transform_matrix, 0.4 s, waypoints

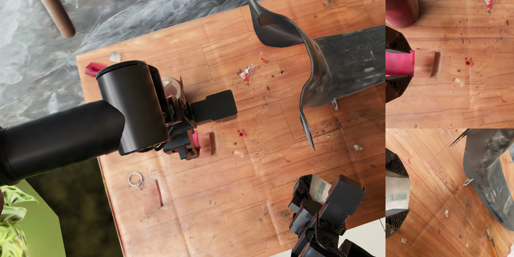R 336 -276 83, 59 -33 -74, -48 -87 0, 49. L 440 -4 66, 8 -22 -97, -97 -23 -2, 33. Camera 208 -6 944, 29 0 -96, -1 -100 0
right matrix: 0.648 -0.485 0.588 0.336 -0.356 -0.875 -0.329 -0.276 0.673 0.004 -0.739 0.083; gripper: 0.049
left matrix: 0.221 -0.972 0.076 0.440 -0.946 -0.233 -0.224 -0.004 0.235 -0.022 -0.972 0.066; gripper: 0.033

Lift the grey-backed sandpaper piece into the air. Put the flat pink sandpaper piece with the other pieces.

right matrix: 0.647 -0.481 0.592 0.338 -0.359 -0.877 -0.321 -0.265 0.673 -0.005 -0.740 0.087; gripper: 0.044
left matrix: 0.368 -0.921 0.127 0.432 -0.892 -0.388 -0.232 0.050 0.263 -0.028 -0.964 0.065; gripper: 0.030
